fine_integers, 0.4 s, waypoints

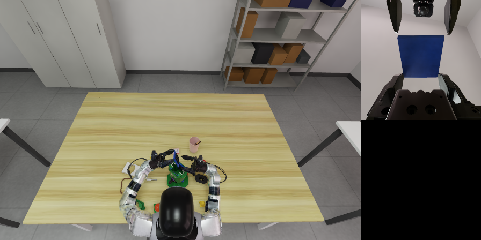R 288 -30 286, 7 91 41, -98 -1 17, 66. L 297 24 341, 11 -82 57, 98 -1 -21, 55. Camera -130 5 1116, 65 -2 -76, 0 -100 3
28821,-2981,28644,-7801,10184,14817,6561,29742,2352,34129,6002,9015,-15417,5512

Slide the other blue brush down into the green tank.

32876,-11373,26441,-4989,12528,11541,6605,29648,2009,31556,5957,9990,-14604,1454
